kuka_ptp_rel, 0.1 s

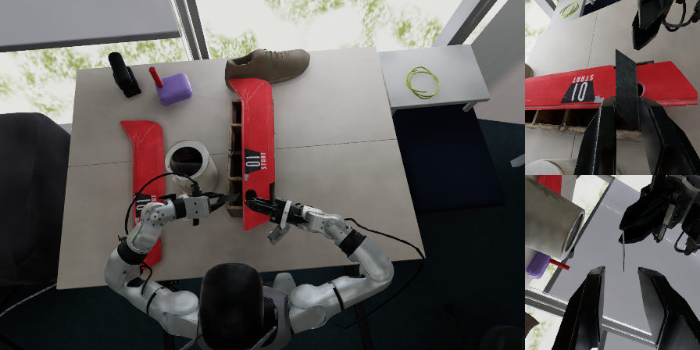R joints -53 -81 45 -24 -32 -24 -11, 266 -21 235, 34 94 -6, -40 21 89, 26. L joints -57 71 -15 -24 -46 38 -55, 278 56 234, 28 -84 -46, -91 -9 -39, 16. Camera 47 -48 1059, 34 -1 -94, -5 -100 -1

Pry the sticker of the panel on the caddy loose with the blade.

R: PTP_REL {A1 0.11, A2 -0.07, A3 -0.07, A4 0.06, A5 -0.02, A6 -0.12, A7 -0.10}
R: GRIP(25.8)
L: PTP_REL {A1 0.06, A2 -0.05, A3 -0.07, A4 0.12, A5 0.06, A6 -0.03, A7 -0.12}
L: GRIP(0.0)
